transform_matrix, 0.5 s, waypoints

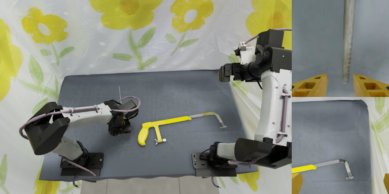R 270 -354 311, 46 0 -89, 1 -100 1, 94. L 137 129 21, -1 -1 -100, 20 -98 0, 29. Camera -146 -14 872, 50 2 -87, 0 -100 -2
right matrix: 0.886 0.009 0.463 0.270 0.010 -1.000 0.000 -0.354 0.463 0.005 -0.886 0.311; gripper: 0.094
left matrix: 0.980 0.200 -0.008 0.137 0.200 -0.980 -0.006 0.129 -0.009 0.004 -1.000 0.021; gripper: 0.029

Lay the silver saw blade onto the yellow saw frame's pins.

right matrix: 0.886 0.009 0.464 0.270 0.011 -1.000 0.000 -0.354 0.464 0.005 -0.886 0.311
left matrix: 0.983 0.182 -0.018 0.135 0.182 -0.983 0.011 0.127 -0.015 -0.014 -1.000 0.004; gripper: 0.030
